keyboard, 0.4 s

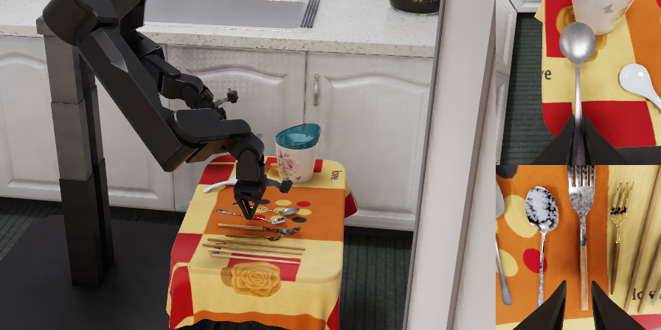R 6 1003 1692, -1 100 -4, -22 -4 -97, 26. L -65 953 2055, 57 81 -10, -17 0 -98, 9. Base. Camera 1052, 0 46 89, 100 0 0

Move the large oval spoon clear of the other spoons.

R> d35 r33 w85 i3 e6 l1 x4 L> x9 B 0 0 -0.1
